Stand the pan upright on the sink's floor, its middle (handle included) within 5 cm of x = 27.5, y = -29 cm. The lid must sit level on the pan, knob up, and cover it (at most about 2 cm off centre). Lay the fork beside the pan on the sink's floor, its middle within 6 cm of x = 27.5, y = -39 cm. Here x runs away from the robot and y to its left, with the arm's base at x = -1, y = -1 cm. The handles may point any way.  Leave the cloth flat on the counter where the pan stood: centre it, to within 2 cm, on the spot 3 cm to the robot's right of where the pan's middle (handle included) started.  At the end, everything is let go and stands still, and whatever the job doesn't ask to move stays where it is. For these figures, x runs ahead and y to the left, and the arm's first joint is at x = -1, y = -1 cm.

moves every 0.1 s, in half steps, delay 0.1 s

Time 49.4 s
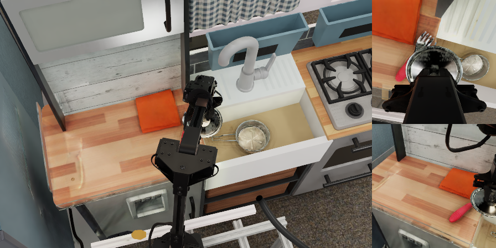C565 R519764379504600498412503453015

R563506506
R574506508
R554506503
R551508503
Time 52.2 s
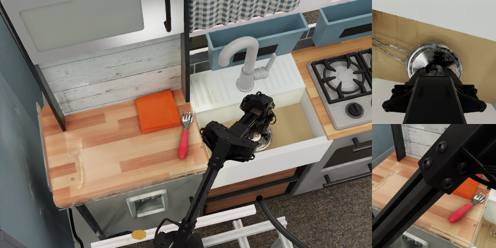C565 R553792383504600497412502453028

R496506499
R494506500
R494508500
R494506500
R496506499
R497506497
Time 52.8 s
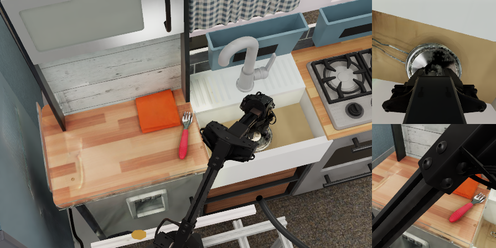C565 R553792383504600498412503453028

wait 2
R499476501
R500448500
R481420494500510500500
R464398492503522500500
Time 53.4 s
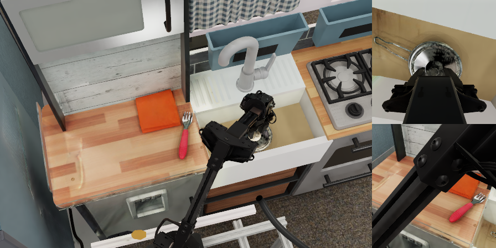C565 R552786382504600497411502454028

R443400486503530500500
R427408485501532499500
R423434481500526500507
R425456481500522500507
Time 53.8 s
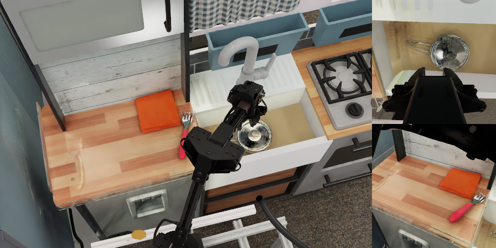C565 R540769378503600497403502476031

R430468479500522500500
R428480478500520500500
R427488477500518500500
R424492477500518500500
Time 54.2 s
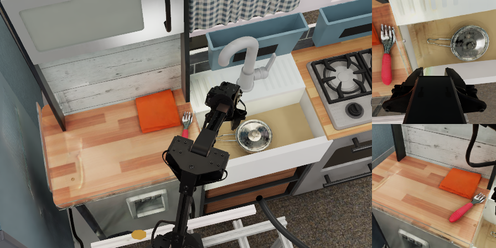C565 R526766372502600494400501493035

R427494479503516500500
R434496480503512500500
R445496483503510500500
R454496488503508500500
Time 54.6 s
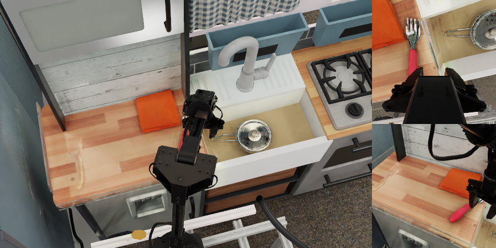C565 R514766367502600494400502505035

R469496493501506499500
R476500494501504499505
R478506494500506500505
R480506495500506500500
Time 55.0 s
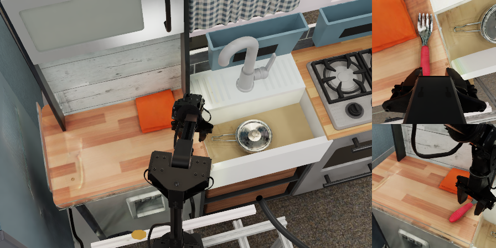C565 R508767365502600493401502510039

R483504498501506501500
R484504497
R486506495501506499500
R486506495501506499500
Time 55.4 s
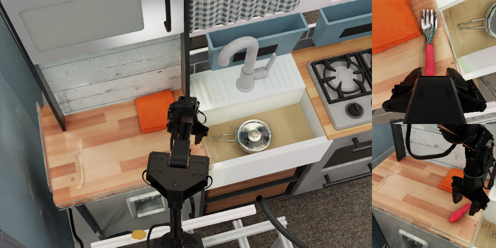C565 R506768364502600494401502514039

R486504495
R493500499
R496498502
R496496502
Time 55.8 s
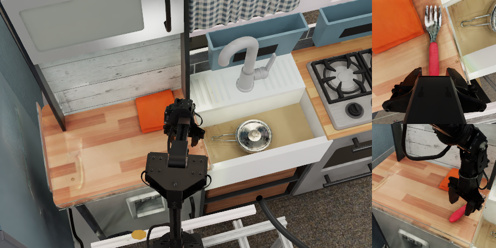C565 R504769364502600494401502515039

R497496500
hold
hold
hold
R499496501
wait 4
R500514508
R499528516500498500500
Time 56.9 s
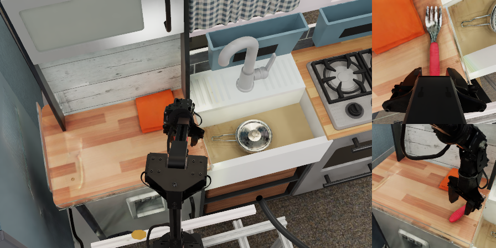C565 R504769364502600495401502515039

R499534513
R500540503
R501532501
R500528500
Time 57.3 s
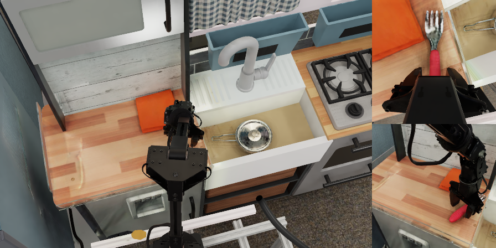C565 R504775366502600496401503515039

R500516500499498501461
R501508499497498500461
R501504499499500499476
R500504500499498501482
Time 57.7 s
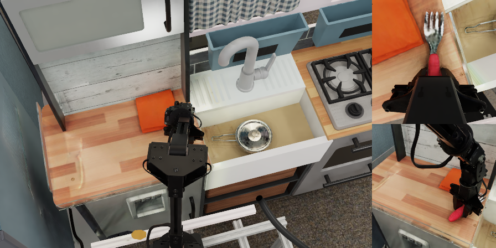C565 R504777366502600496401503515020

R500504500499498501482
R501504499499500499482
R501484499
R500464500
R500454500
R500446503
R500464506
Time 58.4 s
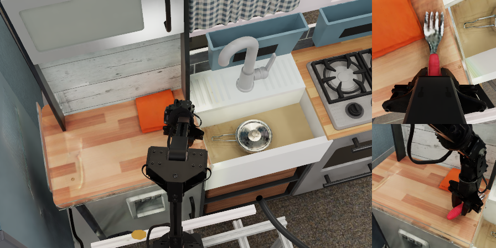C565 R504770365502600493401503515020

R502486504
hold
hold
R530488506
R557480511499502501490
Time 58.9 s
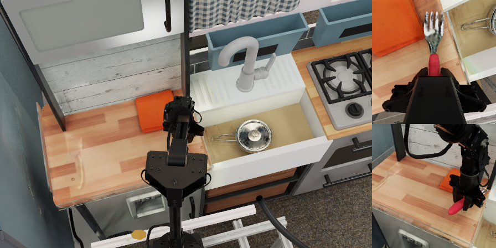C565 R504768365502600493401502514020

R546484512
R556494510500506500490
R567498510500504500490
R579498515500506500490
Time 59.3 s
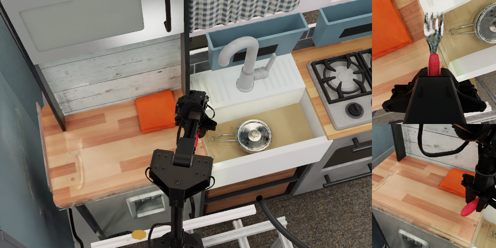C565 R515765369502600496401502515020

R561502507497506500490
R560504508499506501490
R568504511
R581504512499506501490
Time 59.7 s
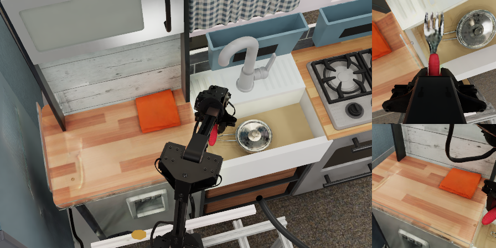C565 R527765371502600496401503516020

R561504504497508500490
R560504506497506500490
R568504508499504501490
R578506512
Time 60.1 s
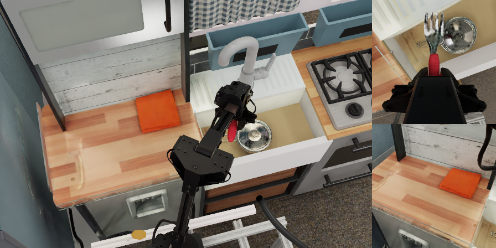C565 R539765374502600496402503519020

R561504504
R560504506499506501490
R568504508
R581506509499506501490
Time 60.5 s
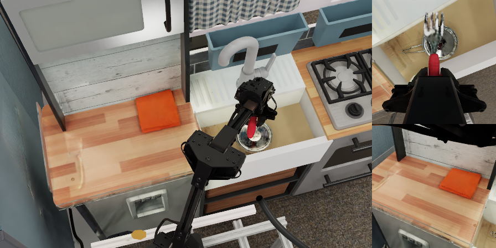C565 R551765376502600496402503521020

R560506503497506500490
R560510503
R568510508499502501490
R577514510
